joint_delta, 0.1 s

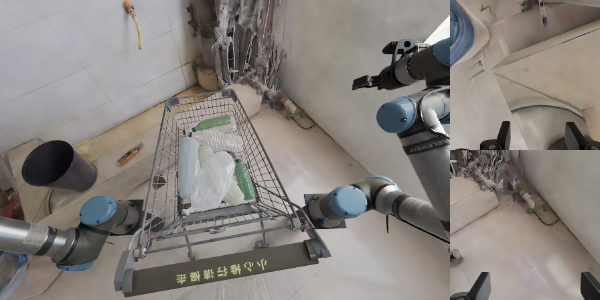R joints -74 -54 -112 -78 82 16, 372 -544 842, 49 -1 -87, -3 -100 0, 87. L joints 161 -60 91 -115 -92 -31, 89 1105 479, 1 -9 -100, 98 21 -1, 57. Camera -149 -21 1429, 44 0 -90, -3 -100 -2

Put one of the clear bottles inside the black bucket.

L393404554559495559499
